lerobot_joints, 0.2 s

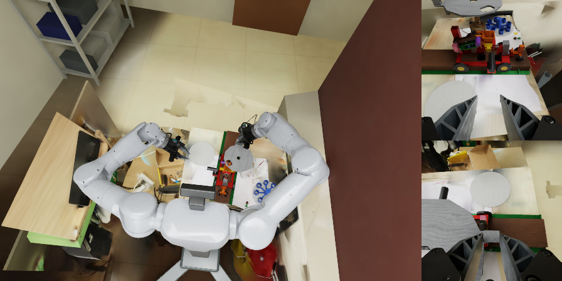R joints 27 -50 -53 -81 70 7 50, 473 -148 217, 5 50 -86, 99 -10 0, 17. L joints 33 -27 -20 -98 -35 14 -64, 369 109 191, -6 -71 -70, -100 9 0, 28. Camera -155 -47 1355, 48 3 -88, 10 -99 2
{"right_j1.pos": 26.8, "right_j2.pos": -49.9, "right_j3.pos": -53.5, "right_j4.pos": -81.4, "right_j5.pos": 69.8, "right_j6.pos": 7.1, "right_j7.pos": 50.4, "right_grip.pos": 21, "left_j1.pos": 33.0, "left_j2.pos": -27.4, "left_j3.pos": -20.2, "left_j4.pos": -98.4, "left_j5.pos": -34.6, "left_j6.pos": 14.2, "left_j7.pos": -63.5, "left_grip.pos": 34}

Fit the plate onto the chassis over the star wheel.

{"right_j1.pos": 26.2, "right_j2.pos": -50.1, "right_j3.pos": -53.5, "right_j4.pos": -81.5, "right_j5.pos": 69.7, "right_j6.pos": 6.9, "right_j7.pos": 49.9, "right_grip.pos": 0, "left_j1.pos": 33.0, "left_j2.pos": -27.4, "left_j3.pos": -20.2, "left_j4.pos": -98.4, "left_j5.pos": -34.6, "left_j6.pos": 14.2, "left_j7.pos": -63.5, "left_grip.pos": 34}
